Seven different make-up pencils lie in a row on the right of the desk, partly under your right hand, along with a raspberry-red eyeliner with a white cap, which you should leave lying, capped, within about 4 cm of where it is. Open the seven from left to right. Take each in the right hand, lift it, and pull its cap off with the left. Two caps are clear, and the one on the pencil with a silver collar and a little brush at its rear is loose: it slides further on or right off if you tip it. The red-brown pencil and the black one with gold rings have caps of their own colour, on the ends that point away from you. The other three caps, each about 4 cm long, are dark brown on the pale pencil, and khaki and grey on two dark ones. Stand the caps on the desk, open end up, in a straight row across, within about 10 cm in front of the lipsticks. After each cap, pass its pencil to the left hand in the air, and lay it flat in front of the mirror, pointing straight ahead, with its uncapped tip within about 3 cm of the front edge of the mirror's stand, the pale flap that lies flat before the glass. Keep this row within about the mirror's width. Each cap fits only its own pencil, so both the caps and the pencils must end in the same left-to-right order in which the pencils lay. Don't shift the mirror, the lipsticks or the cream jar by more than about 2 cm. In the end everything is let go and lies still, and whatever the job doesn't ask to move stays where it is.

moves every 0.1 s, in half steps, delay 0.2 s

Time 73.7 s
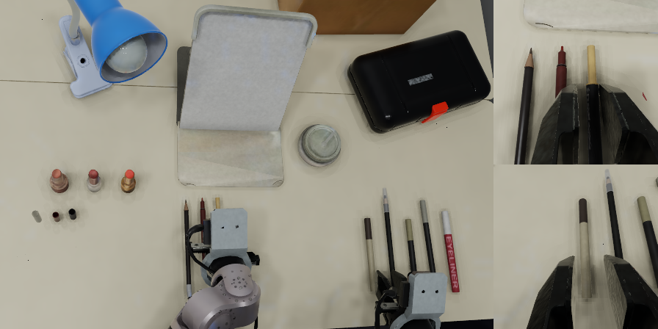C568 R604707275497561579600499505023e619676198 L539715294497566575600497507018e511690229

R494546506502502502500 L526448507526510499500
R494542504 L520466503518508499500
R494528502 L510482503510504499500
R494516502 L506490500
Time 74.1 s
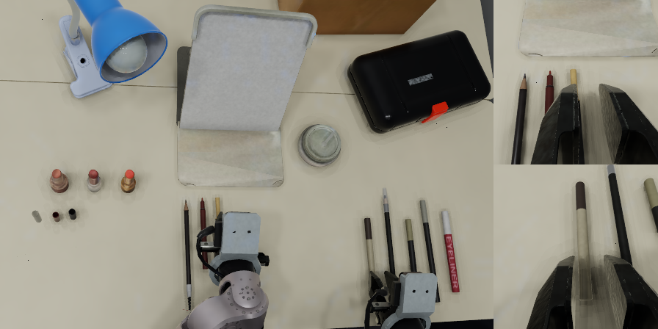C568 R604714276498561579600500503023e617678198 L542708295500556583600497502018e511690229

R492506502500498502477 L504494500
R492502502500498502477 L504496500
R492502502500498502489 L504496500
R494502500500498502491 L504496500
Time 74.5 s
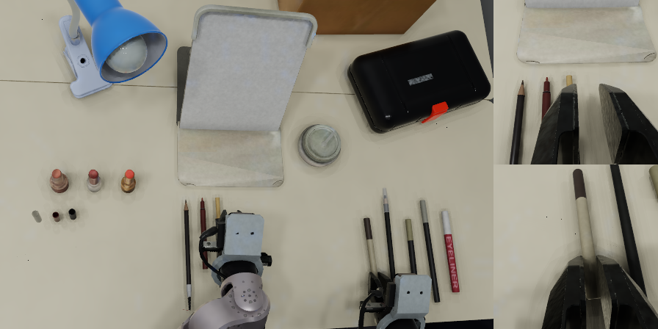C568 R605717276498561579600499503010e616679197 L543707295501553585600496501018e510690229

R494502500500498502491 L502496500
R494500500500498502491
R496502500
hold
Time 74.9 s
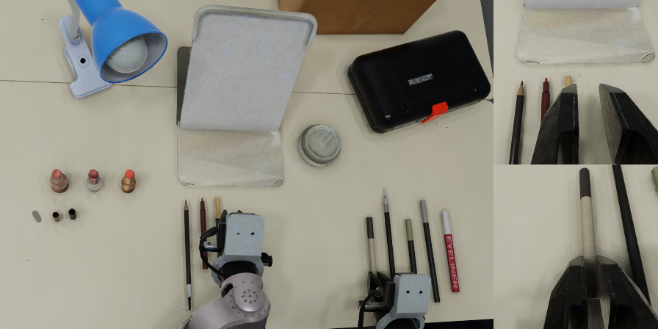C568 R604717276497561579600500503010e616679198 L543706295502553585600496500018e510690229

hold
hold
R500492498 L500500500502502506500
R500482498 L500500500503502510500
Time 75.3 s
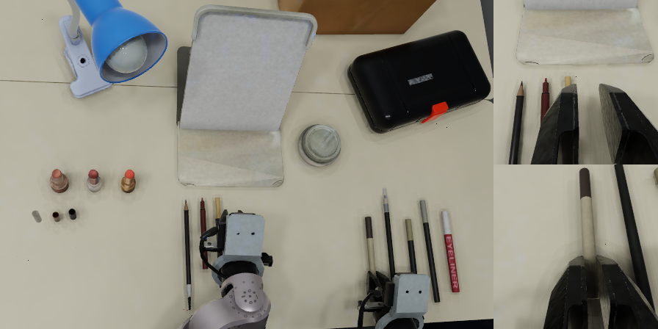C568 R604717276497561579600500504010e616679198 L543706295502553585600496500018e510690229

R486452505500492500491 L498500500513506529500
R475426513502486500491 L496502502522508545500
R437418525504464502491 L496500502527510559511
R408426531502448506491 L496498502531512562511
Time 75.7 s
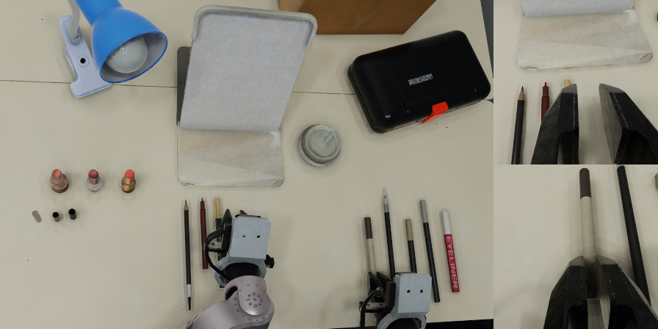C568 R603715276496562578600500506010e616678198 L544706295501550586600501498018e510689230

R390434536500436506491 L492490500531512564506
R384440532498432506491 L488482499531512566500
R380448526496430506491 L488470497531512566500
R386454526494432506491 L484464499531512566500
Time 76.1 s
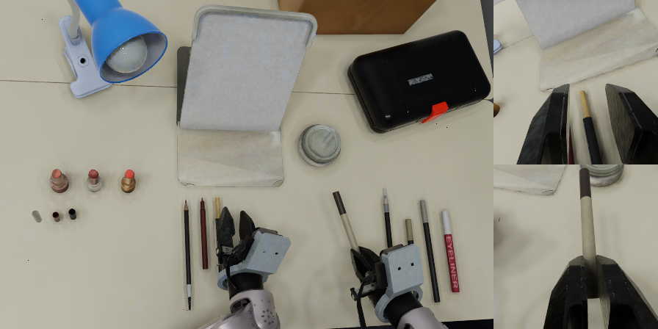C568 R586699284468559575592501539010e622676214 L543704295493531595591541494028e509688232

R390456526494434504491 L484460497531510566500
R394460526492436502491 L486456497533512564500
R425472522494454502491 L486456497533512564500
R455486516494472500491 L486458497533512564500
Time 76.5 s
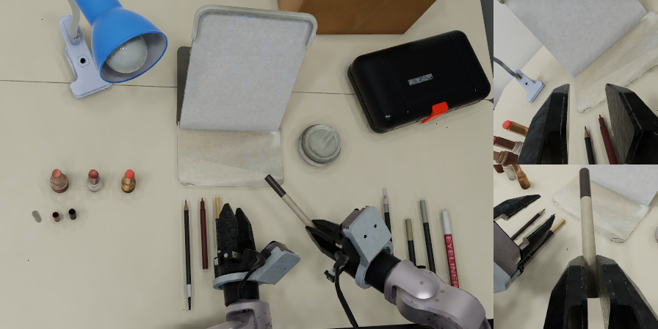C568 R565688289438557554567503574010e621672235 L541698295493510599568573497028e506686236

R481494509496488502491 L486458497533510564500
R493490510 L486456497533510564500
R499490510 L486458497531510558500
R499486510506502502491 L490462497527510552500
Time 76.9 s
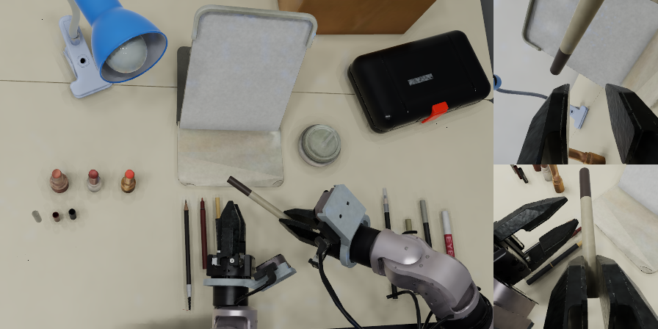C568 R556687291429559539552507585010e617668244 L540692295500492600541591507028e503683240

R499486510 L492476498518504535500
R499484510506502502491 L494486498511502519500
R500486508 L494492502508498506500
R500488508 L494490504506498502500
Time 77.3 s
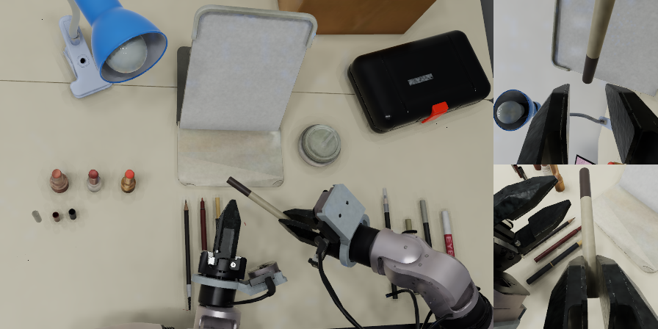C568 R556687291429559538552507585010e617668245 L539686294512480597512597519028e500678244

R500492506 L494492504506498502500
R500496502 L494492504
L494494504
L496496504
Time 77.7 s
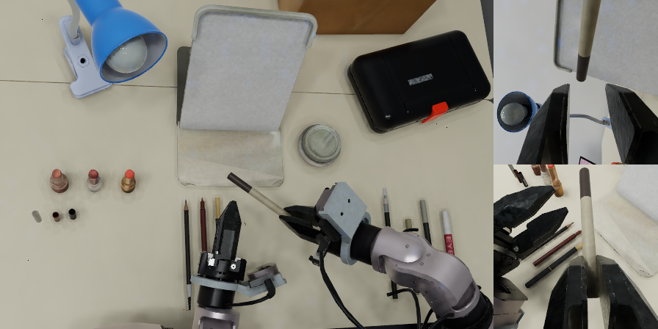C568 R556686291429558540552506585010e617668245 L538686294513478597511597520028e500678244

L496498502
hold
hold
hold
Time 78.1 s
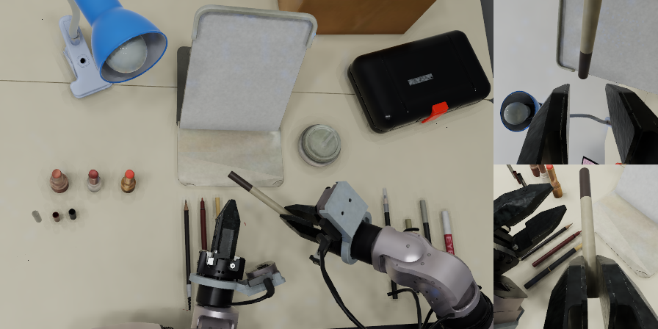C568 R556685292429558540553506585010e617668245 L538685294513477597510597522028e500678244

hold
L502498506
L505498512
L513494529
L520492541
L516494539
L511500529
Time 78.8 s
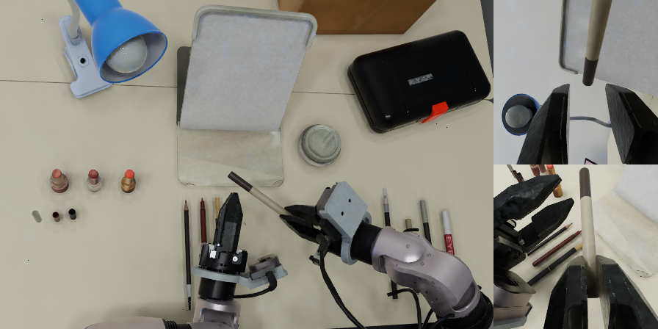C568 R556685292429558540553506585010e617668245 L539683298513475596510597524028e501677245

L505504516496498500473
L504504508496498500473
L502504504496500498486
L500500502498500498491
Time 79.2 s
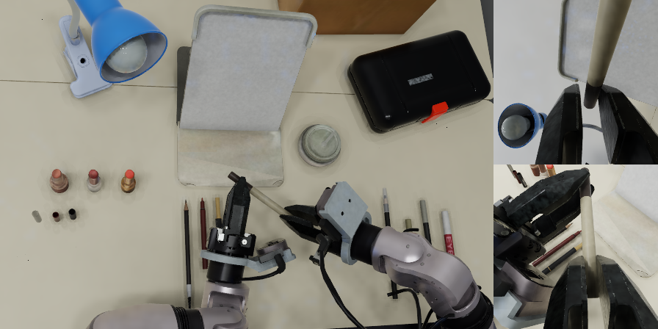C568 R556685292429558540553506585010e617668245 L541682302512476596509597523015e503675248

L502500502498500498492
L502500502498500500492
R502500500 L498500504
R504500498 L496500506
R510500493 L483500511
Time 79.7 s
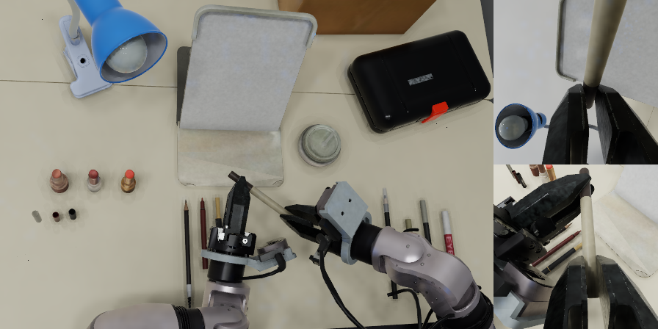C568 R556685292429558540553506585010e617668245 L541683302512477596510597522010e503675248

R519502489 L471500517
R521504485 L463500520
R523508483496498496491 L455502524500494506491
R513506489 L471498515
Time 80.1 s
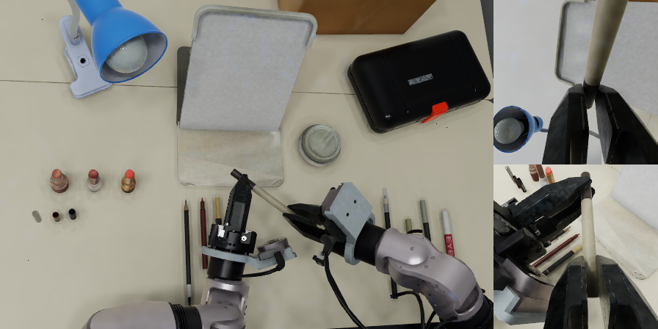C568 R558684292428556542553505585009e618668244 L540683304514477596513597521010e502674249

R506500494 L494496506
R500496498
hold
hold
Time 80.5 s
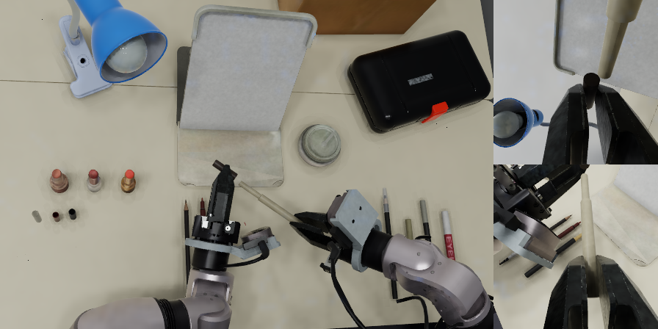C568 R560686289429558540552506585009e620667242 L536683306512477597510597521010e499672249

hold
hold
hold
hold
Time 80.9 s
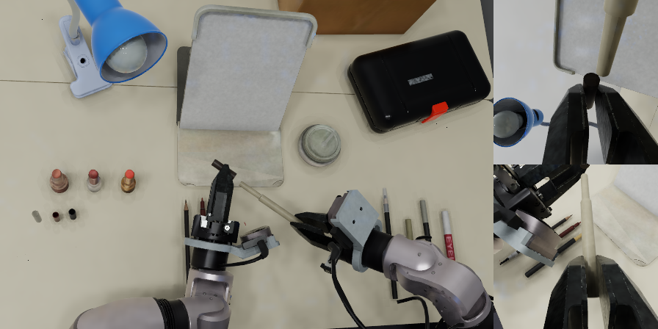C568 R560686289429558540552506585009e620667241 L535683306512477597510597522010e499672248

L497500490
L493500480
L485500447498498492492
L478500421497496484492
L478498425490488459492
L485490443487484441492
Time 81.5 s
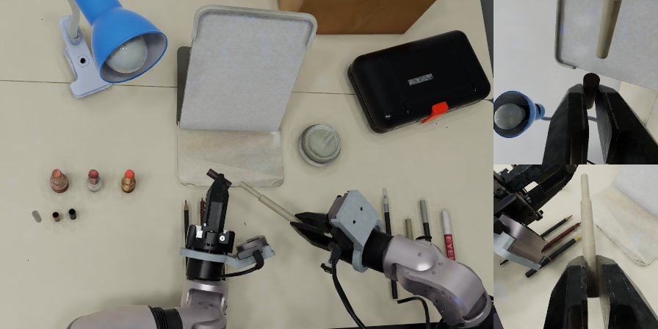C568 R560686289429558540552506585009e620667241 L533683301511478597511597521010e497674246

L491494472482480429492
L493492490482478425492
R498502502496504508491 L488502497480478421492e536542458
R496504502491506514491 L478508499480478421492e532538454
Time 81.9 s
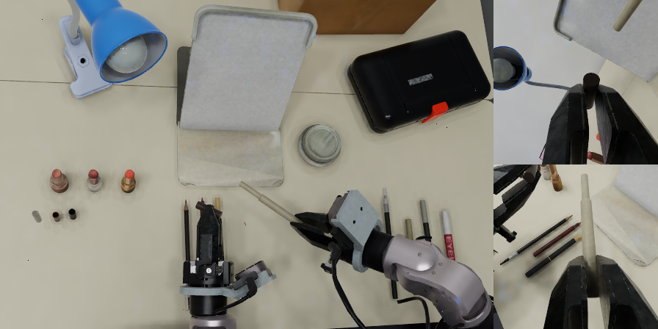C568 R560686289429558540552506585009e620667241 L530683292495486599541590515010e496681237

R494508504480514529491 L444522503482476423492
R492510504474518541491 L416530506482478423492
R490512505469522548491 L396548505480480421492
R492508508471522549491 L392550504482480417492
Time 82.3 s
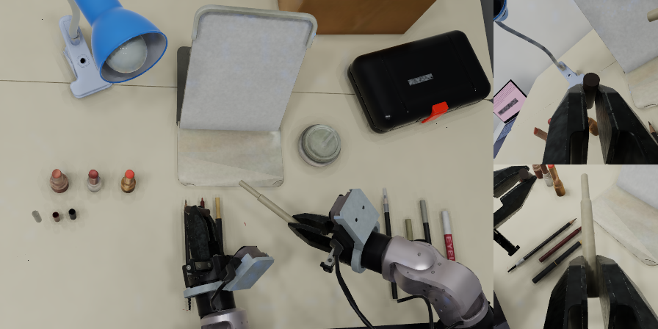C568 R559687289426555540555514583009e620669240 L526686292479502598572568514010e501687230

R492508508471524551491 L392548506484478417492
R492508508469522548491 L389550508484478419492
R490508507469522550491 L407544507488482431492
R490510505469522550491 L424538504489484443492
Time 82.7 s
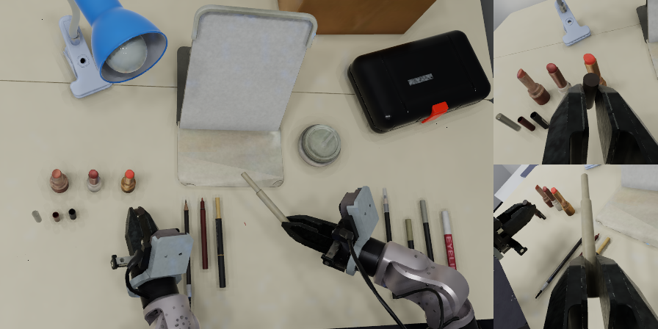C568 R558690290417537542556549567009e616678234 L504697292472529591594528520010e492685217

R490514503469522550491 L462540502494492466492
R488510503469522550491 L484544501495496482492
R490512503469520548491 L500546500498500494492
R488512501469520550491 L502546498
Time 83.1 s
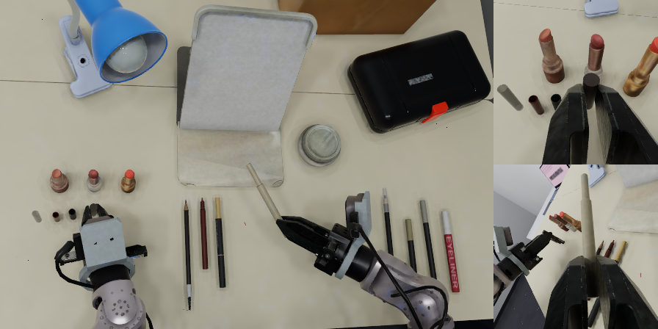C568 R556692291415520549546575547009e611684228 L492704294474541587596502528010e490684213

R488512501469520548491 L504536496
R488510501471518549491 L504526494
R488508499478512535491 L506520494
R488506497485508525491 L506518494
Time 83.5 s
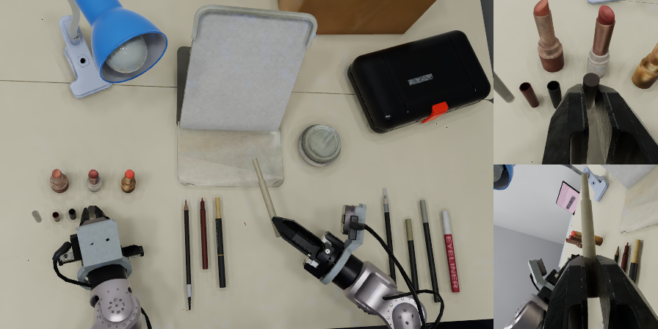C568 R555694292419507558529591529009e606688224 L491709294474542587596501528010e491685212

R488502495493502514491 L506514494
R488500493496498508491 L506510494
R488500491 L508508494498502498514
R488498491 L508506494498502498508
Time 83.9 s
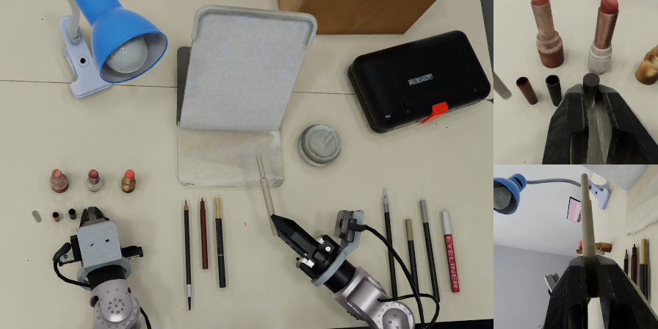C568 R555695293423501564516597518009e602690221 L491712294474542587596501528010e492685212

R488500491 L506506494498502496506
R488498491 L506504494
R488498491 L506504494
R490498493 L506500496
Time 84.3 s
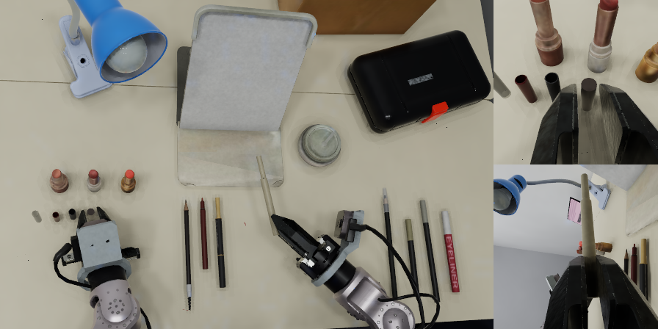C568 R555695292423500564515597517009e602690221 L491712294474542587596501528018e492685212

R492498496
R496498498
hold
hold
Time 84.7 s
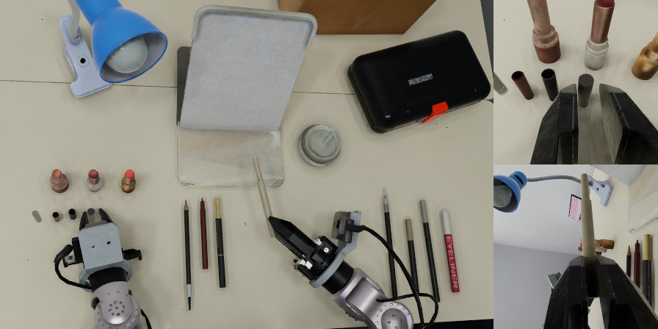C568 R554695292422500563514598517009e602690221 L492712294475542587596500527018e492685212

hold
L502496492
L503490482
L522472463500500496500
L539454452503502490500
L575444474506506470500
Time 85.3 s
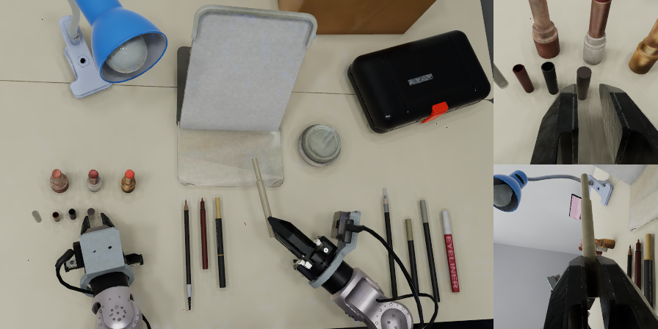C568 R553695292422500563513598517009e601690221 L493712292476543587596500527018e492685210

L600442503508512454500
L619450526507514440500
L622456532505516438500
L626462535503516436506
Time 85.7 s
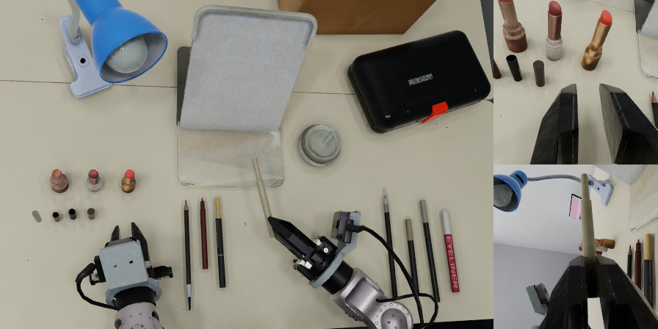C568 R553695292422500563513598517009e601690221 L506703288488544589595480523018e494686208

L628466535503518436506
L628470535501518438500
L628468535503518438500
L605472528503514450500
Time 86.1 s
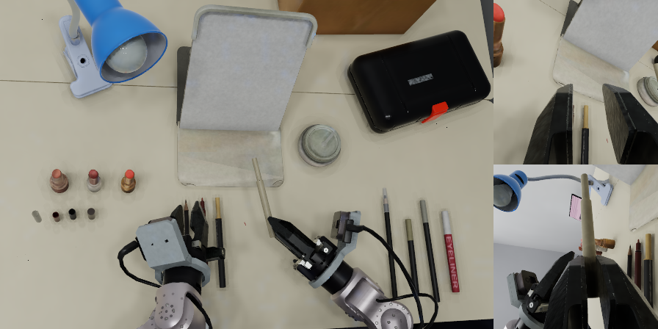C568 R553695292422500563513598517009e601690221 L528694295512539591582444513023e504690216

L581482520502512462500
L548490511501508478500
L528494503501506488500
L516496499
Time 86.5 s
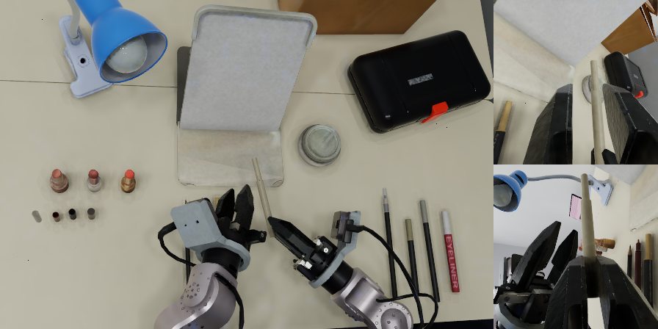C568 R553695292422500563513598517009e601690221 L543690300527532591565425507023e512692222

L514496499
L514496499
L514496499
L510498499
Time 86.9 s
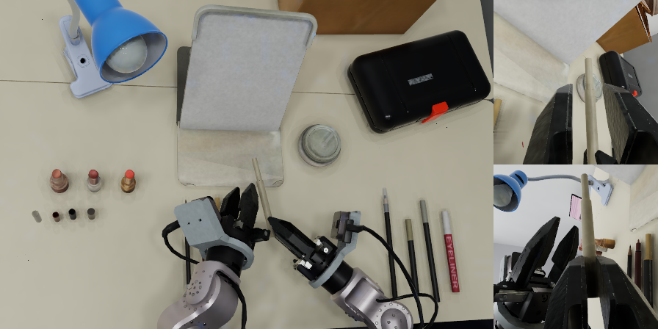C568 R553695292422500563513598517009e601690221 L545690301529531590562422507023e513692222

L506498498
L504498500
hold
hold
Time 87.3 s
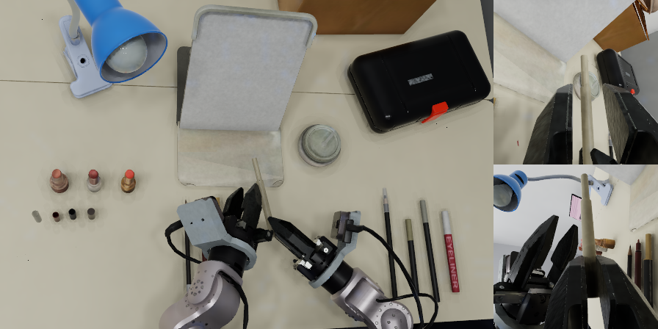C568 R553695292422500563513598517009e601690221 L546690300531531590562421506023e514692222

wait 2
L504506502
L508510502
L520518507
L527526511
